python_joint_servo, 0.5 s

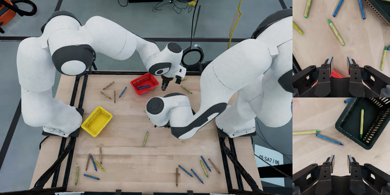R joints 17 7 -13 -150 -3 146 78, -34 -78 100, 8 -17 -98, -41 -90 12, 27. L joints 21 29 2 -112 -3 138 -4, 207 -100 101, -4 5 -100, -94 32 5, 30. Camera -312 4 1016, 44 1 -90, 1 -100 -1
right.servo_j([0.294, 0.114, -0.222, -2.618, -0.056, 2.550, 1.366])
right.gripper.move(0.027)
left.servo_j([0.368, 0.513, 0.032, -1.960, -0.052, 2.411, -0.062])
left.gripper.move(0.030)

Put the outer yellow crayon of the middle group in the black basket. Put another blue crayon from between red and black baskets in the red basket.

right.servo_j([0.273, 0.324, -0.136, -2.458, 0.084, 2.738, 1.210])
left.servo_j([0.324, 0.741, -0.016, -1.659, 0.015, 2.384, 0.086])
